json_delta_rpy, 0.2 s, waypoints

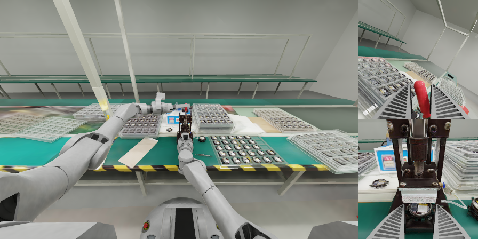R 530 -20 47, 93 -5 -37, -5 -100 0, 53. L 582 -25 298, 38 -92 -8, -80 -37 47, 35. Base. Camera -121 25 597, 86 0 -50, 0 -100 0

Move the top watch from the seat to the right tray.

{"right": {"position": {"x": -4.0, "y": -0.6, "z": 6.6}, "rotation": {"roll": 0.2, "pitch": -0.2, "yaw": -0.2}, "grip": 0.37}, "left": {"position": {"x": 0.0, "y": -0.1, "z": -0.1}, "rotation": {"roll": 0.0, "pitch": 0.0, "yaw": -0.1}}, "base": {"forward": 0.0, "left": -0.1, "turn_left": 0.0}}
